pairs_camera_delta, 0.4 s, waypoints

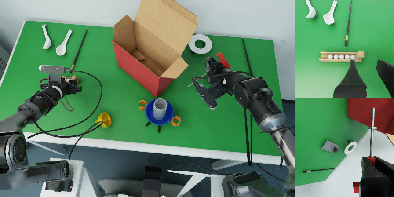R 210 -91 731, -17 -35 92, -63 -68 -38, 14. L -310 -68 868, 5 -38 92, 100 8 -2, 43. Camera 861, 0 -38 -93

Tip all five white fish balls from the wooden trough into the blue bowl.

R: position x=+40 y=-23 z=+27 rotation rx=-7.4 ry=+1.3 rz=+9.5 grip=-14 | L: position x=+0 y=+0 z=+0 grip=-1
